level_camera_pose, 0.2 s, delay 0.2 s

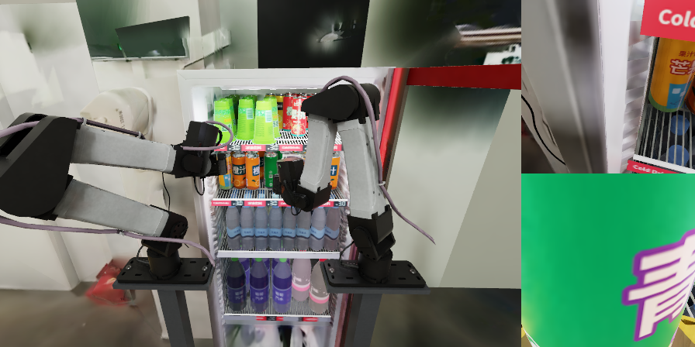R 94 341 757, 6 20 98, 100 3 -7, 55. L -188 258 696, -22 35 91, 97 -1 24, 93. Camera 428, 0 38 92, 100 1 0
R524585439506520598600503493055 L453564424478535591597499524093

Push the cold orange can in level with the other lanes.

R523592455502521598600500498014 L453564424478534591597499524094
